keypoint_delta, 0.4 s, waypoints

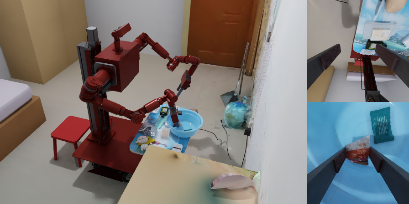R 172 1227 1524, 26 96 14, 7 12 -99, 47. L 194 1139 1804, -42 91 5, -11 1 -99, 80. Camera 1279, 0 56 83, 100 0 0

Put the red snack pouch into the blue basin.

R501513502502501481500496517 L498501498500500503499501494
